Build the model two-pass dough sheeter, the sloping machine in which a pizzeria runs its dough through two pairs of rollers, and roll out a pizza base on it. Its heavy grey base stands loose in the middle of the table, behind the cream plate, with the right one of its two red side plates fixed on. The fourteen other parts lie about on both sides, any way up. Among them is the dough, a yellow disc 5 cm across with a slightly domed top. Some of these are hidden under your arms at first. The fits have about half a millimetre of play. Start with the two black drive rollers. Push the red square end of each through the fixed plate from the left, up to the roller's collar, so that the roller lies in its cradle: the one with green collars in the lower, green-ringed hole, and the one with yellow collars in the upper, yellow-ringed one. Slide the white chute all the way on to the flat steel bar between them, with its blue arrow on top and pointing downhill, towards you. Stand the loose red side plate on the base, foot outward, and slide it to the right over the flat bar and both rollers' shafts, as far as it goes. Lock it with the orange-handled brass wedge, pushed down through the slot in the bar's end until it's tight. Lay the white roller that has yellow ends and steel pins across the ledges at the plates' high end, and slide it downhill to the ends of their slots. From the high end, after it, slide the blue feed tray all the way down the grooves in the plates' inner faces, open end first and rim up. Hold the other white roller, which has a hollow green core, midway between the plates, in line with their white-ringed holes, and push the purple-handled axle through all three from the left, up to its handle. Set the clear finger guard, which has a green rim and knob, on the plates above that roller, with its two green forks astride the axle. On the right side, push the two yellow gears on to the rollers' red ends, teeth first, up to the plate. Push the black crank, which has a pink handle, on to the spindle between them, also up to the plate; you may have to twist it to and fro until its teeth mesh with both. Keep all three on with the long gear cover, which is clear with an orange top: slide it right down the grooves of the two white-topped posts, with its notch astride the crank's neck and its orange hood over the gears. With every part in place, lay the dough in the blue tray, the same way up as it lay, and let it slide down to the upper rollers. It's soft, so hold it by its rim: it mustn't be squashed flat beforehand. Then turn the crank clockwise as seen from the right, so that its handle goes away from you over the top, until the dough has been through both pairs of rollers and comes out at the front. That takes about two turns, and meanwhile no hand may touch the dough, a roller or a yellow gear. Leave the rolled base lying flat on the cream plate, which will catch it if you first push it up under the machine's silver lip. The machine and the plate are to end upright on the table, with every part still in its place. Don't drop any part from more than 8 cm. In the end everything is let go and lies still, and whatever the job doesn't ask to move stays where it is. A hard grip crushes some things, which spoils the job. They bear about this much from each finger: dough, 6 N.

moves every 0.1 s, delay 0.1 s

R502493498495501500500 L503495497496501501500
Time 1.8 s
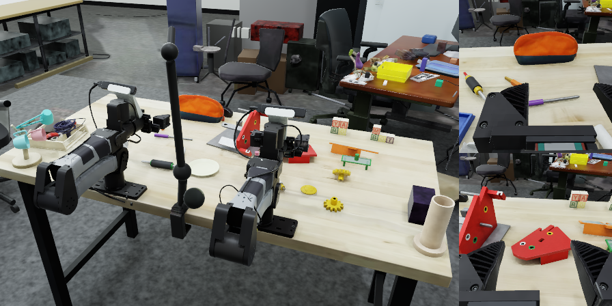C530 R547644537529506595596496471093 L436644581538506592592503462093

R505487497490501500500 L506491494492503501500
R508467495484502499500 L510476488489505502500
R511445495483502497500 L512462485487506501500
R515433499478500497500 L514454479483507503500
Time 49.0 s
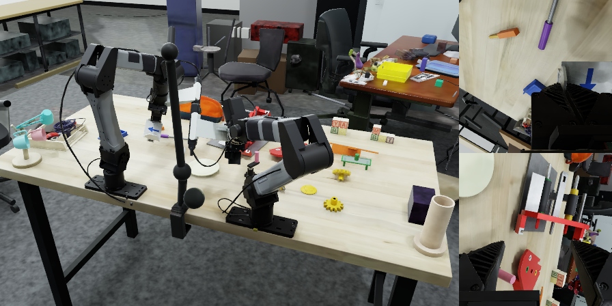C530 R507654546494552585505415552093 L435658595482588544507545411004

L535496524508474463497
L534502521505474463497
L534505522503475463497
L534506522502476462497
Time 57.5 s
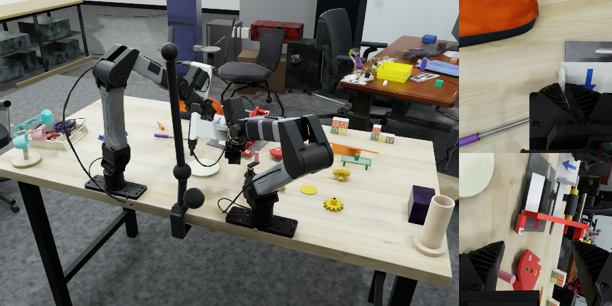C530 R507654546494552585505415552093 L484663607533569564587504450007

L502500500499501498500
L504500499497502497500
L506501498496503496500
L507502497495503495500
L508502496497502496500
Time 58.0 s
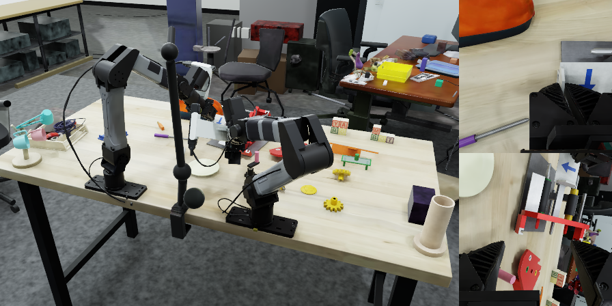C530 R507654546494552585505415552093 L486662606536570561585502448007

L507502496497501497500
L506502497
L507501497
L509501495
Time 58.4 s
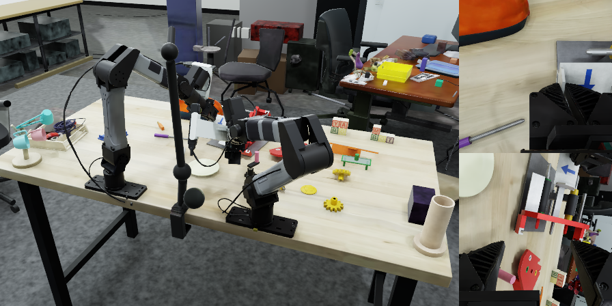C530 R507654546494552585505415552093 L487663605538570560585500447007

L508501495
L507501495
L507502495
L506501496
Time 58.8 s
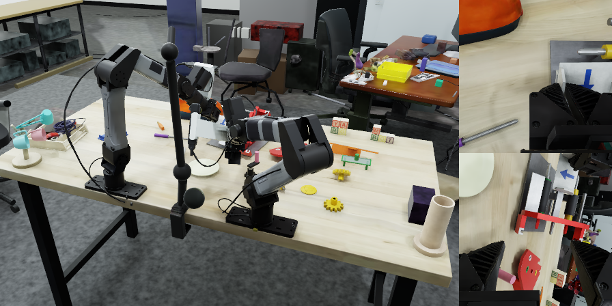C530 R507654546494552585505415552093 L490663603539571559584498446007

L506501496
L506501497
L505501498
L504500498
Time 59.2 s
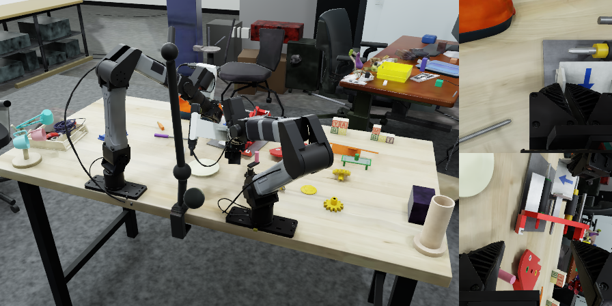C530 R507654546494552585505415552093 L492663602540571558584498445007

L504500498
L504500498
L504500498
L504501498
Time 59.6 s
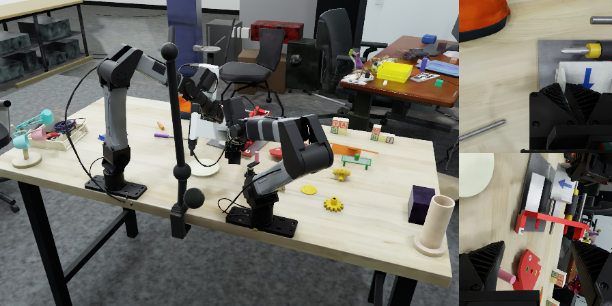C530 R507654546494552585505415552093 L494663600540571558584497445007

L504501499
L504501498
L505500498
L504500498
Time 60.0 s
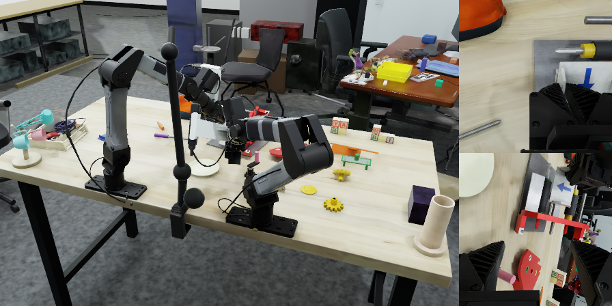C530 R507654546494552585505415552093 L496663599540571558584498445007

L504500498
L504500498
L504500499
L504500499
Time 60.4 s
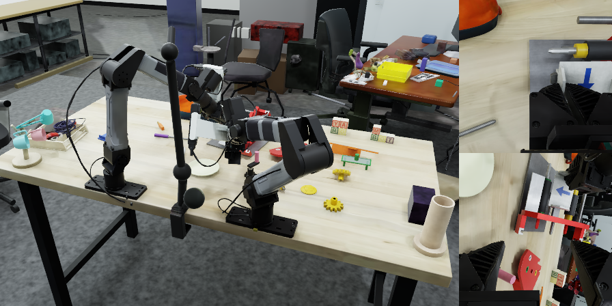C530 R507654546494552585505415552093 L498663598540571558584498445007

L504501498
L504501498
L504501498
L505500498
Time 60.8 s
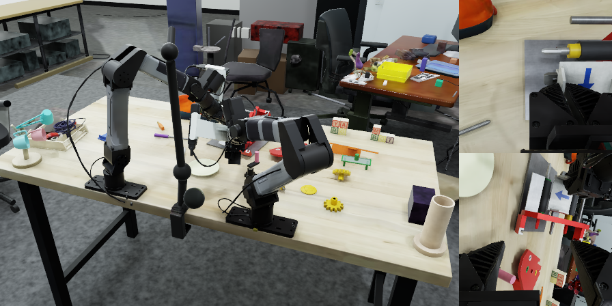C530 R507654546494552585505415552093 L500663597540571558584498445007

L504500499
L504500498
L504500498
L503500499
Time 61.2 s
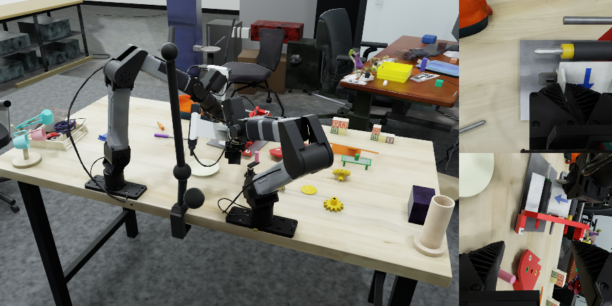C530 R507654546494552585505415552093 L502663595540571558584498445007

L504501499
L505501498
L506501497
L505500497
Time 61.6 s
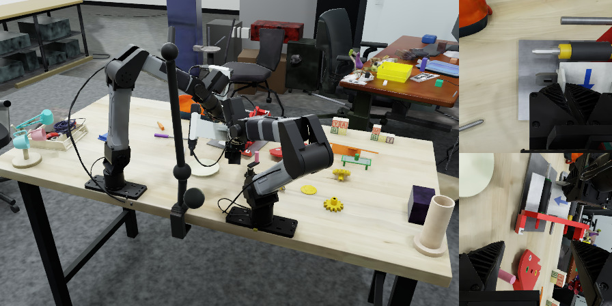C530 R507654546494552585505415552093 L503663595538571560585499447007

L505500497
L505500497
L505500497
L505500497
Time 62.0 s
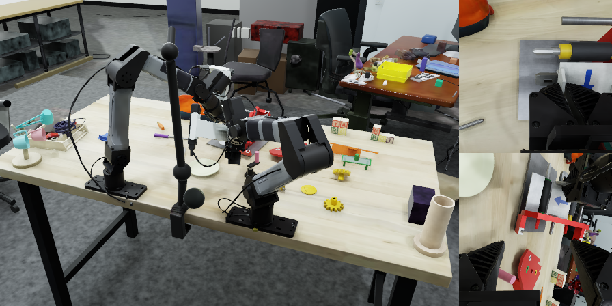C530 R507654546494552585505415552093 L503663595537571560585500448007

L505500497
L504500498
L504500498
L504500498
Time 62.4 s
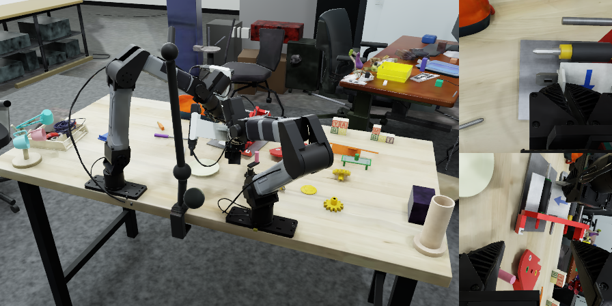C530 R507654546494552585505415552093 L503663596537571561586500449007

L504500498
L504500498
L504500498
L504500497500502499510
L504500497500501499510
L502500498499501499505
hold
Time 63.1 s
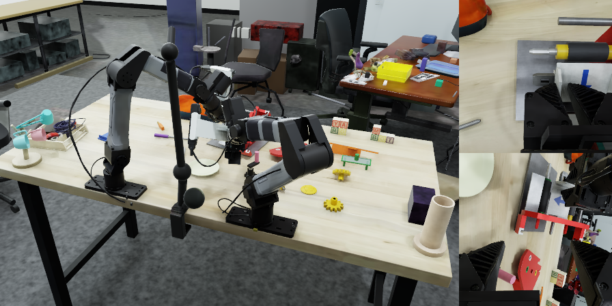C530 R507654546494552585505415552093 L504663595538570560585499448016

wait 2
L492492496500500500500
L485484492500499501500
L479471485500500502500
L477456482502501501500
L463449487500506508500
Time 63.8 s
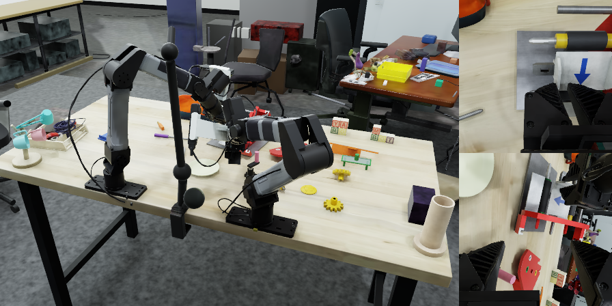C530 R507654546494552585505415552093 L500660589537575555583499445017

L449449494498511516500
R504498502497504504500 L438450501495518520500
R507495504494507507500 L433451505494523520500
R511492506492512512500 L435452503493527516521
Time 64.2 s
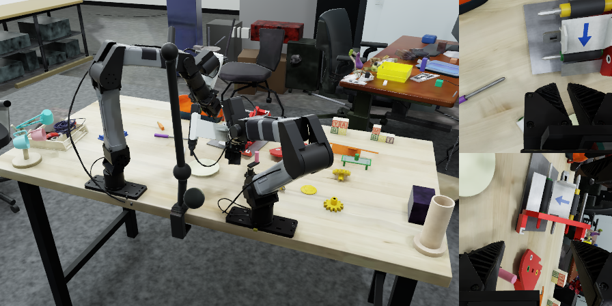C530 R508655546496555583506417555093 L482646583528589537574505433017

R512486509492516517500 L439453501492530512521
R515488509490521521500 L445458500492529506511
R516489509488525524500 L452465500493527502500
R517489510488529526500 L459478500494524501500
